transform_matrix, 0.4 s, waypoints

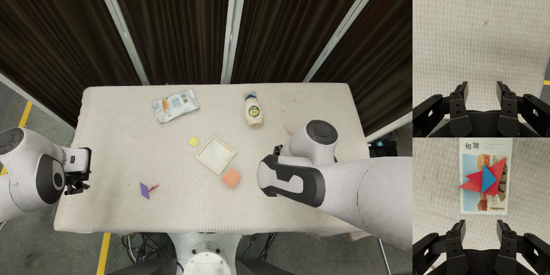R 405 -265 71, 0 1 -100, -95 -31 0, 46. L 361 400 111, 0 0 -100, -99 -11 0, 42. Camera 183 -17 866, 40 2 -92, 1 -100 -1
right matrix: 0.313 -0.950 0.000 0.405 -0.950 -0.313 0.005 -0.265 -0.005 -0.002 -1.000 0.071; gripper: 0.046
left matrix: 0.114 -0.993 -0.001 0.361 -0.993 -0.114 -0.002 0.400 0.002 0.001 -1.000 0.111; gripper: 0.042

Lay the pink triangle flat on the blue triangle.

right matrix: 0.398 -0.917 -0.003 0.383 -0.917 -0.398 0.002 -0.115 -0.003 0.002 -1.000 0.085
left matrix: 0.114 -0.994 0.000 0.361 -0.994 -0.114 -0.003 0.400 0.003 0.000 -1.000 0.111
